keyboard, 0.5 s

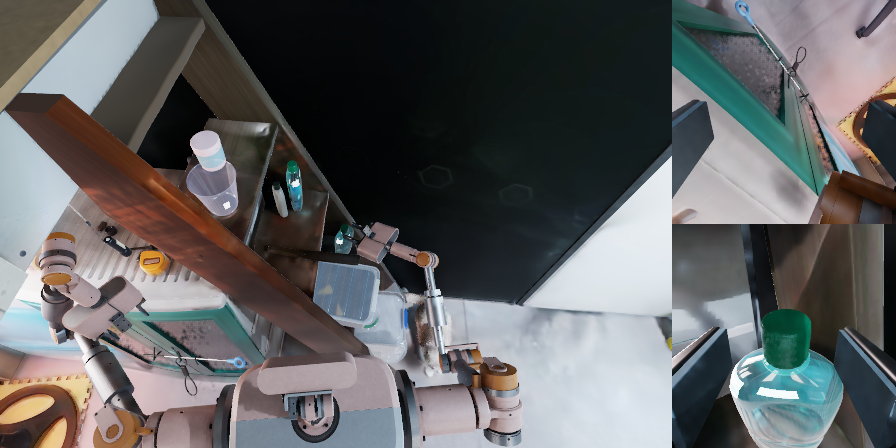R 32 1140 715, -80 26 54, 56 1 83, 52. L -553 929 307, 0 100 0, -67 0 -74, 78. Camera 1490, -2 84 55, 100 2 0

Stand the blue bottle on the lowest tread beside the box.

R> d9 r100 s9 z6
